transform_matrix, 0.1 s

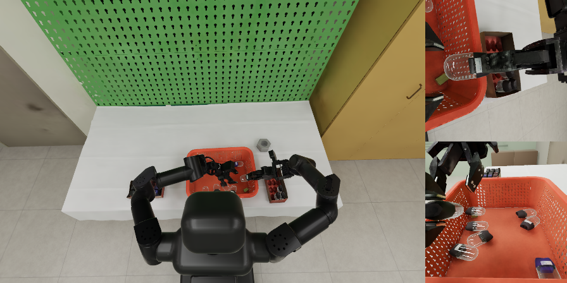R 411 -211 195, -2 85 -52, 1 -52 -85, 24. L 405 -122 194, -3 -75 -66, -99 10 -6, 52. Camera -89 -21 1403, 53 3 -85, 1 -100 -2
right matrix: 1.000 0.005 -0.024 0.411 0.023 -0.519 0.855 -0.211 -0.008 -0.855 -0.519 0.195; gripper: 0.024
left matrix: -0.105 -0.994 -0.034 0.405 -0.653 0.095 -0.751 -0.122 0.750 -0.057 -0.659 0.194; gripper: 0.052

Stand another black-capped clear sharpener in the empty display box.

right matrix: 1.000 0.012 -0.019 0.409 0.023 -0.598 0.801 -0.233 -0.002 -0.802 -0.598 0.201; gripper: 0.000
left matrix: -0.245 -0.966 -0.079 0.407 -0.685 0.230 -0.691 -0.107 0.686 -0.115 -0.719 0.185; gripper: 0.054
